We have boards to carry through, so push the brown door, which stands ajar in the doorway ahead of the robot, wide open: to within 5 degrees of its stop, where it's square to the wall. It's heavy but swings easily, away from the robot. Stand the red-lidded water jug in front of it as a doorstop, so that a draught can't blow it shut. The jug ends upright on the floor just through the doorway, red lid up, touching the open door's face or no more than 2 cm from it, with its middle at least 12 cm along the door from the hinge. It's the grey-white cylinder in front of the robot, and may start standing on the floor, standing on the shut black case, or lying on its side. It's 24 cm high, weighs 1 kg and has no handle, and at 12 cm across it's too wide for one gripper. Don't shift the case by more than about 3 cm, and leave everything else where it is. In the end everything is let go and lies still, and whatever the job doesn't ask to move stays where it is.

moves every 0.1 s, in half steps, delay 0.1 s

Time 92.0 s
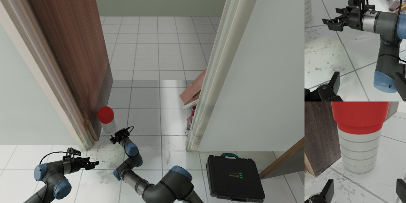C549 R427817443449547572582500557088 L412771364553569549584468456079

hold
hold
hold
hold
hold
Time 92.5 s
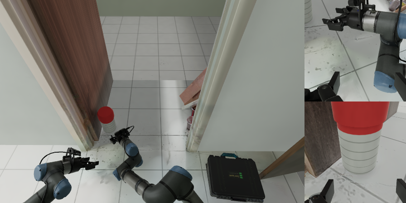C549 R427817442449547572582500557088 L412771364553569549584468456079

hold
hold
hold
hold
hold
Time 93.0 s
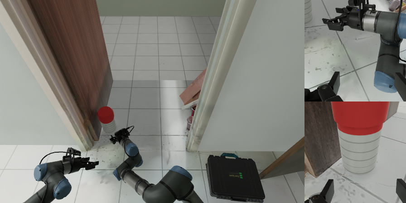C549 R427817442449547572582500557088 L412771364553569549584468456079

hold
hold
hold
hold
hold
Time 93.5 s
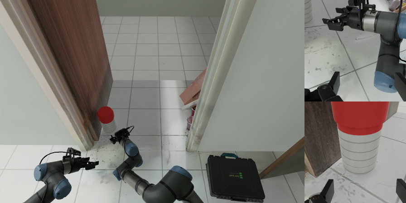C549 R427817442449547572582500557088 L412771364553569549584468456079

done
